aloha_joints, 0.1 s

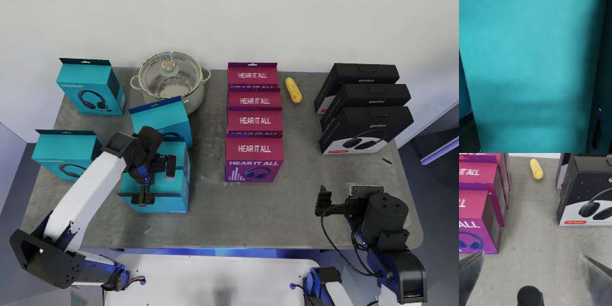R joints 6 41 69 -63 3 2, 214 -294 316, 79 2 -61, 3 -100 0, 88. L joints -21 88 81 -82 -1 67, 254 210 172, -1 1 -100, -100 -4 1, 79. Camera -9 -2 945, 44 -2 -90, 3 -100 4
[-0.370, 1.540, 1.419, -1.431, -0.017, 1.170, 0.90, 0.100, 0.720, 1.203, -1.104, 0.058, 0.031, 1.00]

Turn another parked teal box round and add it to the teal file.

[-0.368, 1.547, 1.458, -1.475, -0.015, 1.163, 0.44, 0.100, 0.720, 1.203, -1.104, 0.058, 0.031, 1.00]
